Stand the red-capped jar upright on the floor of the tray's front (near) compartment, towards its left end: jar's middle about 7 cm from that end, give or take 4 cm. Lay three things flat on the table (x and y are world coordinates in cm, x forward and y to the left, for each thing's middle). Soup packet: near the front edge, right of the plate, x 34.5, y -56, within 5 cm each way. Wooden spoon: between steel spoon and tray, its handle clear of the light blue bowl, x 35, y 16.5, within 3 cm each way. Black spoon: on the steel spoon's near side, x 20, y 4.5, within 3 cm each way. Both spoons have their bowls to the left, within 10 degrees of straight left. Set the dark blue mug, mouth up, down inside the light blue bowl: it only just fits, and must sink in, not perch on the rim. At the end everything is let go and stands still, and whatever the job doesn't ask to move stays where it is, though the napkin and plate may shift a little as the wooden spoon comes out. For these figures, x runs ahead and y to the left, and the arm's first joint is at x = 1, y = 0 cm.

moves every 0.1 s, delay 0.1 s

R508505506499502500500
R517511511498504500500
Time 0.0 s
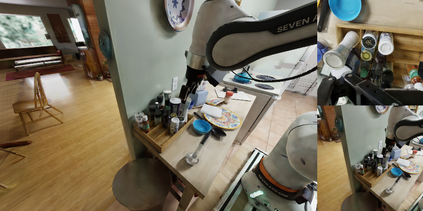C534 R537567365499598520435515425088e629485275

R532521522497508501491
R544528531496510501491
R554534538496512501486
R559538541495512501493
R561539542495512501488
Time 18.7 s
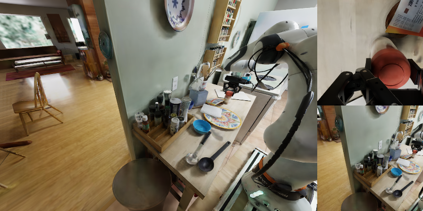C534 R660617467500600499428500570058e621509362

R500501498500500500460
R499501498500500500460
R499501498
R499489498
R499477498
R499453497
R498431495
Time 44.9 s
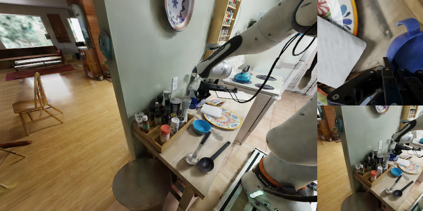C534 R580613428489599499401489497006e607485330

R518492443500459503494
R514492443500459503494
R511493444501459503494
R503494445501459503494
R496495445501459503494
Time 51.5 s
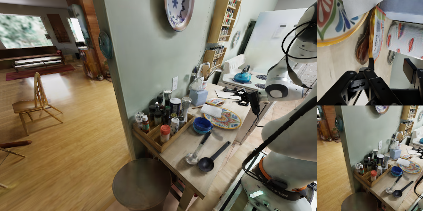C534 R649611442452554569461416538049e626489336

R503490509501500504500
R502490508501500504500
R502490508501499504500
R502490508501499504500
R502490508501499504500
R502491507501500504500
R502491507501500504500
R503493506
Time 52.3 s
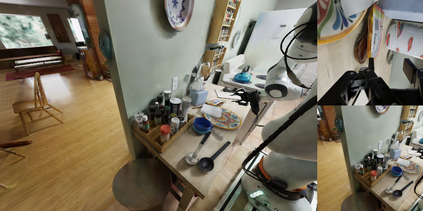C534 R649610443451553570462415537049e626489337

R503494505
R503495504
R503495504
R503495504
R503495504
R503494504
R503495503
R502497502
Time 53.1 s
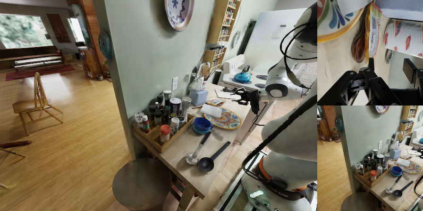C534 R649609444451551570464414537049e627490337

hold
hold
hold
hold
hold
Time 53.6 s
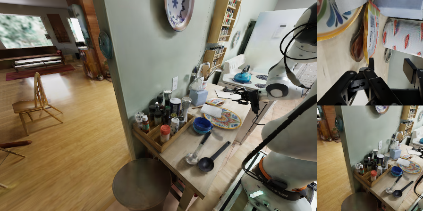C534 R650609444450551570465414537049e627490338

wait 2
R494511502
R488522506
R480536515499499499494
R473545524500499498494
R473542530501499497495
R477536531501500497500
R483528529501501496500
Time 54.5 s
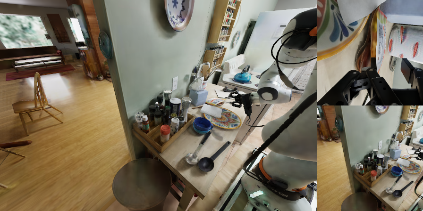C534 R642619449447551568466414538043e627495346

R487522527502501496500
R490517523502501496500
R491514520502502496500
R493512516501502496500
R494511513501502495500
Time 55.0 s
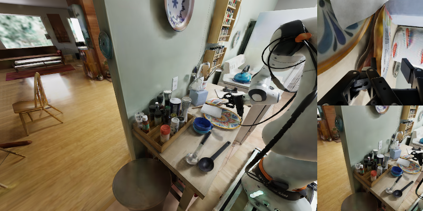C534 R637626457447550568466414537043e626500353

R495509510501502495500
R496508509501502496500
R497506506501501496500
R498505505501501496500
R499504504501502496500
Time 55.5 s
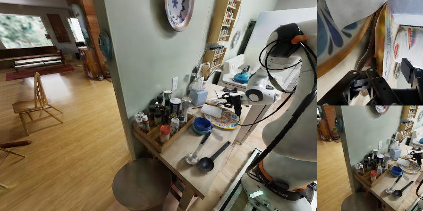C534 R636627459447551568466414537043e626502355

R499504503501502496500
R498504503501502496500
R498504503501501496500
R498504503501501496500
R498504502501501496500
R498504502501501496500
R498504502501501496500
R498504502501501496500
R498504502501501496500
R498503502501501497500
R498502501
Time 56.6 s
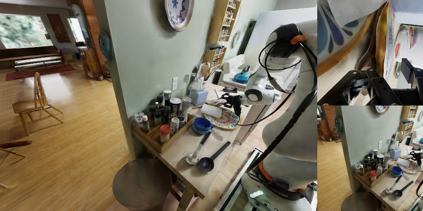C534 R636628460449551569464414537043e625502355

hold
hold
hold
hold
hold
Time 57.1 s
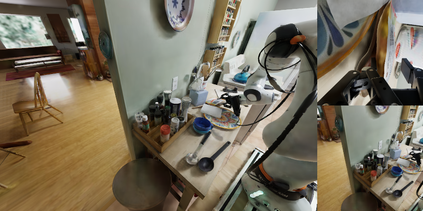C534 R636628460449552569463415537043e625502355

hold
hold
R499500499500501500460
R499500499500500500460
R499500498500500500460
R499500498500500500469
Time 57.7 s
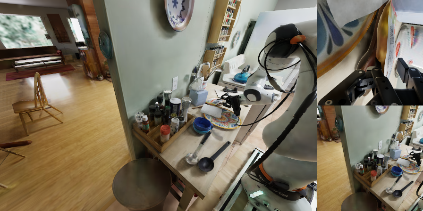C534 R636628460450551570463415537022e625502355

R499500498500500500478
R499500498500500500479
R499500498500500500479
R499500498500500500479
R499487498
R499474498
R515464493500502501490
R530456487501505502490
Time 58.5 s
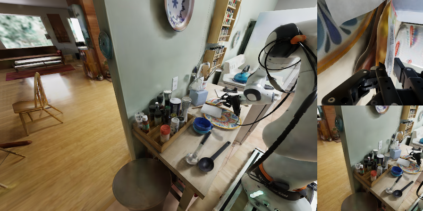C534 R636627461451551570463415536021e625502355

R553465477501508503490
R570476469502511505490
R579487464502512506490
R581493464503511507490
R579496466504511507490
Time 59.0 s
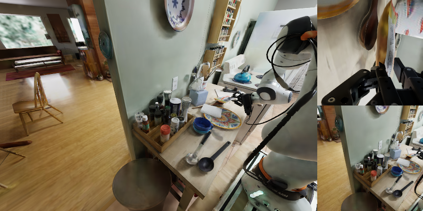C534 R659619454461549578469413539021e630498349

R576500470505510506490
R558513478504507505490
R542525486503504504490
R523531496502501503490
R511533504
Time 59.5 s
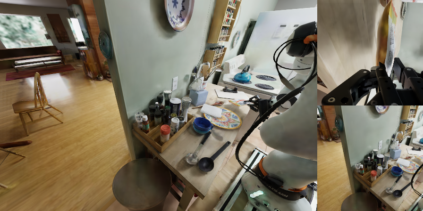C534 R684624442469544584478411539020e639501349

R505523508
R504511508502499501490
R504501508503499501490
R504497506
R503497505
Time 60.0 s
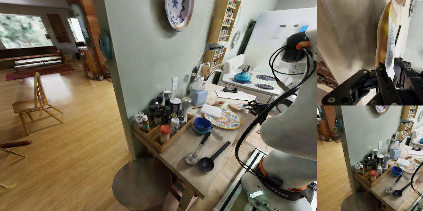C534 R684630443469544584479411539020e642506353

R503497505
R503497505
R503498504
R503499503
R502499501
hold
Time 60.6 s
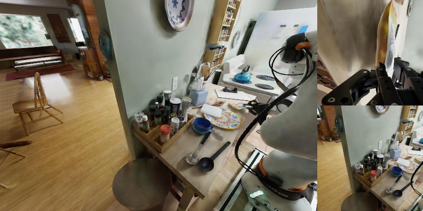C534 R685630444469543585479410538020e642507354

hold
hold
R500499500500500501522
R500499500500500501522
R500499500500500501522
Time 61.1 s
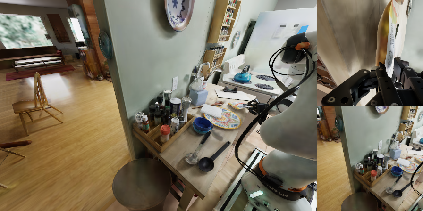C534 R685630444468542585479410537028e642507354

R500499500500500500514
R503501491500500500505
R506501482
R509497474497500500500
R509493468495499499500
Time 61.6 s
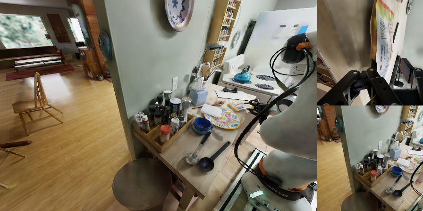C534 R687630443469542585479409537042e643506353

R503471472486499498500
R497448480479500497500
R483434492471501496500
R469429502466503495500
R447446512464504494500
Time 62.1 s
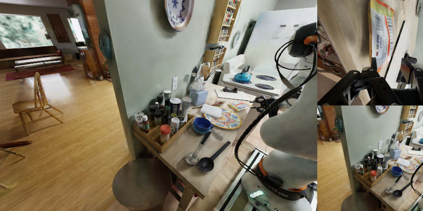C534 R690620438469559574476420554042e638499347

R433466517464505493500
R426486520465505493500
R426497521465505493500
R431501524466506492500
R436500528467506491500
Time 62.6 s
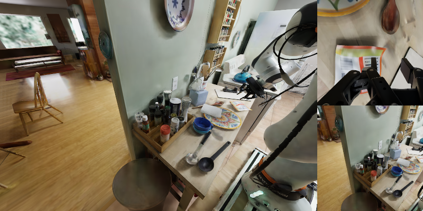C534 R661610448475590537472457586042e621491341

R442502531468506491494
R446506532468505491494
R460509529473505492494
R472510527477504492500
R489508519485504493500
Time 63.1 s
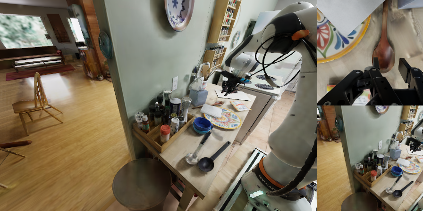C534 R638610457480598506472489595035e612496349

R501504512491503494500
R507500506495502494500
R507496502497502495500
R505494500498502496500
R503494500498501496500
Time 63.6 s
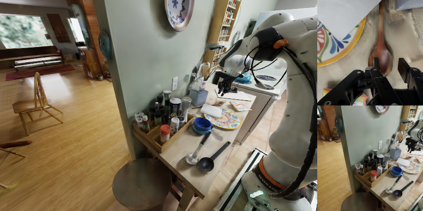C534 R636613461483599498474498597034e610503357

R502494499498501496500
R502495499498501497500
R502495499498501497500
R502495499498501497500
R502495499498501497500
R502496499498501496500
R502496499498501496500
R502496499498501496500
R502496499498501497500
R502496499498501497500
R501496500499501497500
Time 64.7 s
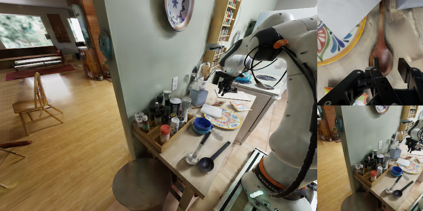C534 R636612461484599497474499596034e610503357

R502497500499501497500
R501497500499501497500
R501497500499501497500
R501497500499501497500
R501498500
R502498500
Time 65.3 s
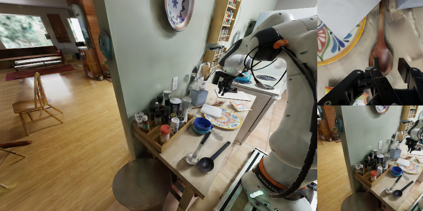C534 R636612461484599497474499597034e610503357

R502498500
R502498500
R502498500
R501498500
R501498500
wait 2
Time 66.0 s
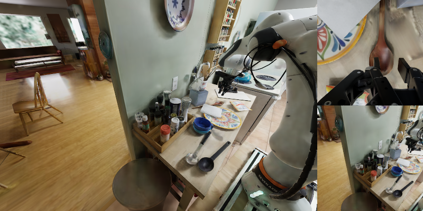C534 R637612461486599496475500597034e610503357

hold
hold
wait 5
R493509498499500502500
R487518497499499503500
R477534495499499505500
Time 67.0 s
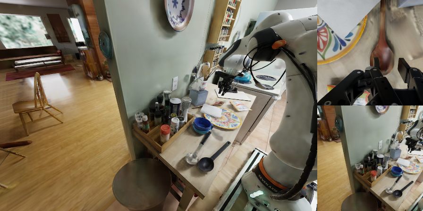C534 R636613460487599495475501597034e609504358

R467546494499499507500
R468550494500499507500
R474550496502499506500
R483541497503499505500
R488533498504499504500
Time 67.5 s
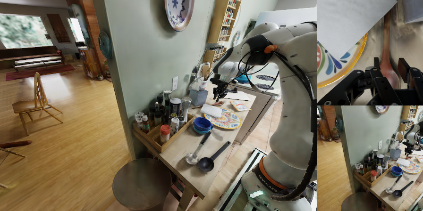C534 R627629458483598491474505596034e607508362

R492523499504499504500
R493517500504499504500
R494513500504499504500
R495511500504499503500
R495509500504499503500
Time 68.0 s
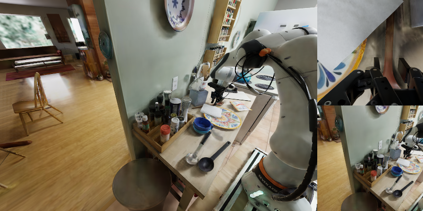C534 R626636457483598490474505596034e606511364

R495508500504499503500
R496506500504500504500
R496504500504500504500
R497503500504500504500
R497502500504499504500
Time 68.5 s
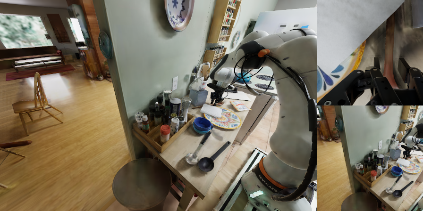C534 R625638457483598490474505596034e606512365

R497502500504499503500
R497502500504499503500
R497502500504499503500
R497502500504499503500
R497502500504499504500
R497501499503500503500
R498499498502500503500
R498498498
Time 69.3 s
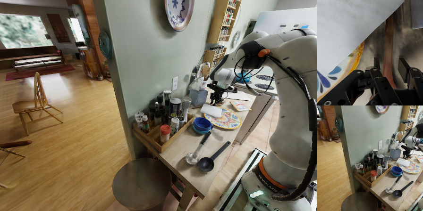C534 R625639458482598492473503596034e606512365

R498497498
R498497498
R498498498502500502466
R498498498502500502466
R498498498502500502468
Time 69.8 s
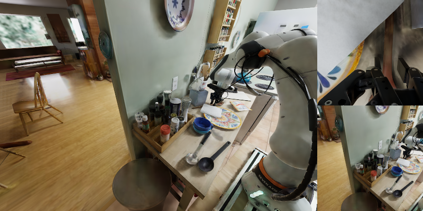C534 R625639458482598493473502596027e606512365

R499498496501500502478
R499498496501500502486
R499498496501500502486
R501498500501495501486
R503498504501489501490
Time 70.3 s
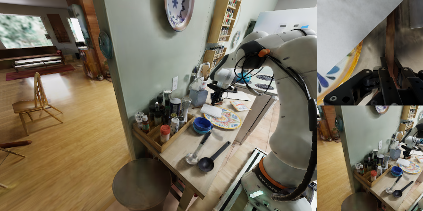C534 R625639458482598493472501596014e606512365

R513497511501488500490
R523497517501488499490
R535496521500491498490
R543497522500494497490
R547497523500496497490
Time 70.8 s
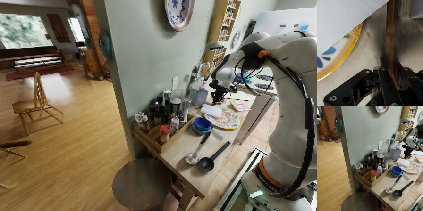C534 R631637462483598494463499593014e609514366

R548498523499497497490
R548498523499498497490
R548498524499498497490
R548498524499498496490
R549497524499498496490
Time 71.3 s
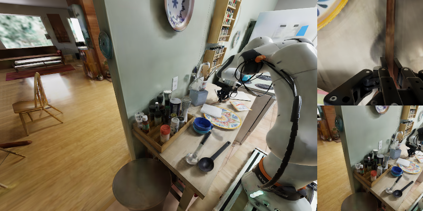C534 R647636469486599496462498592014e616520370

R546498523499498496490
R543498522499498496490
R530499516499497497490
R519500511498497498490
R509501506498498498490
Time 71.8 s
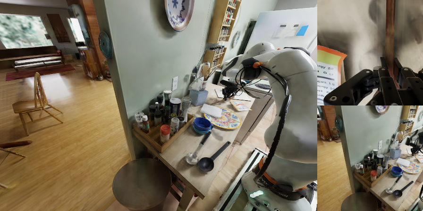C534 R662635476489599497462498592014e622528374

R505500503498498498490
R504500502498498498490
R505499501498498498490
R505499500498498499490
R505499500
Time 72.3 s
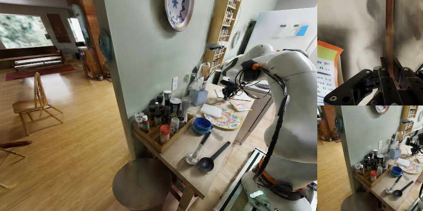C534 R662635477489599497461498592014e623530375

R505499499
R505499499
R505499499
R505499499
R505499499
R504499500
R503500500
hold
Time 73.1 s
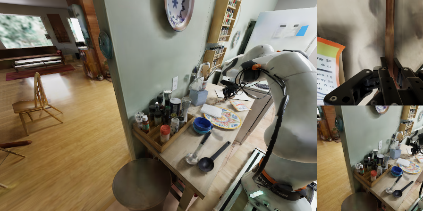C534 R663635477490599496460500592014e624531375

hold
hold
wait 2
R499486498
R499474497
R495452489500496500490
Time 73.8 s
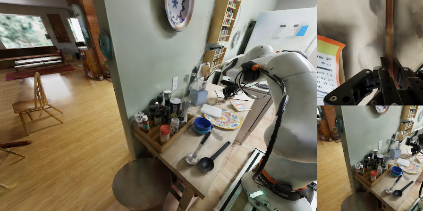C534 R663635477490599495459500591014e624530375

R490434480500493500490
R479439464499479501490
R468451448498468502490
R460472437497459502490
R455487431497455503490
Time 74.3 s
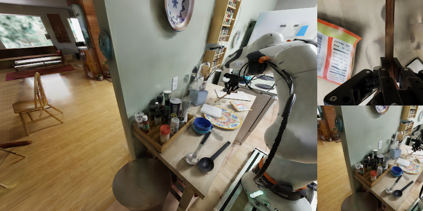C534 R660616470493599492436502577014e621518368

R453494431497453503490
R455496433498452503490
R455496433499451503490
R455495433500451503490
R454494431501451503490
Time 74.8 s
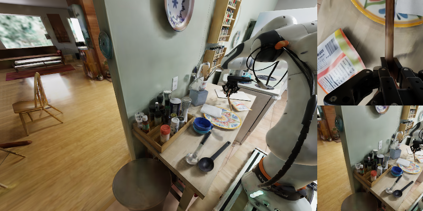C534 R647615451499598482403504526014e615503356

R452494430501451503490
R449494427501451503490
R446494426501450503490
R442494423502450503490
R440495422502450503490
